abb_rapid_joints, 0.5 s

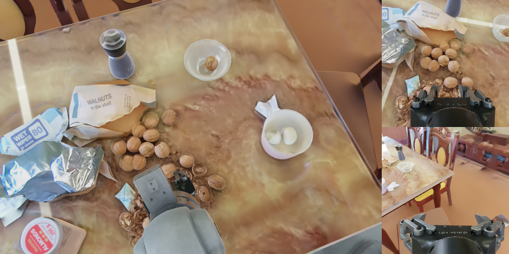R joints -143 47 112 121 53 -32 -50, 300 -462 294, 74 31 -60, 39 -92 1, 102. L joints -15 -14 72 -89 -97 41 -2, 562 387 108, 47 -21 -86, -23 -97 12, 43. Camera 421 448 757, 28 -25 -93, -65 -76 1
T_ROB_R: MoveAbsJ [-143.4,47.0,111.9,121.3,53.4,-32.2,-49.6], vmax, fine, tool0;
T_ROB_R: g_MoveTo 101.8;
T_ROB_L: MoveAbsJ [-15.0,-14.2,72.1,-89.4,-96.7,41.4,-1.7], vmax, fine, tool0;
T_ROB_L: g_MoveTo 42.6;

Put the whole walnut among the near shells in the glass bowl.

T_ROB_L: MoveAbsJ [-15.6,-3.1,77.4,-84.1,-70.5,33.8,27.6], vmax, fine, tool0;
T_ROB_L: g_MoveTo 42.2;
